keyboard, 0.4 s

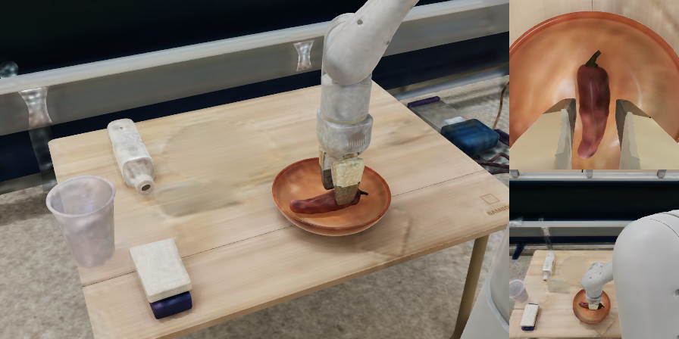R 146 617 803, 1 100 -1, 34 -2 -94, 52. Camera 665, 0 58 82, 100 0 0

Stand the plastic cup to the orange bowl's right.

> a71 r60 s20 z60
